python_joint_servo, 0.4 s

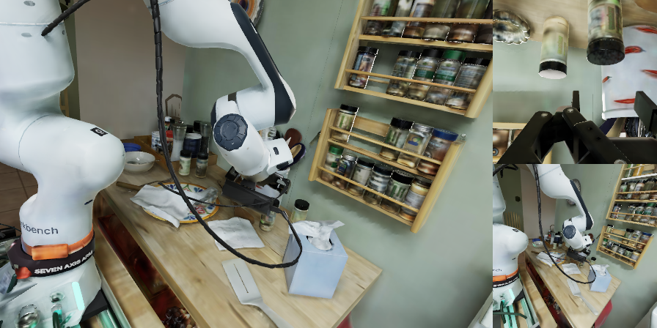R joints 29 -12 -43 -149 117 162 -143, 510 -103 173, 77 18 -62, -25 97 -2, 59. Camera -81 -524 514, 69 63 -37, 71 -68 17
arm.servo_j([0.514, -0.206, -0.756, -2.598, 2.049, 2.827, -2.504])
arm.gripper.move(0.059)

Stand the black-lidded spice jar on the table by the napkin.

arm.servo_j([0.516, -0.197, -0.752, -2.609, 2.017, 2.823, -2.461])
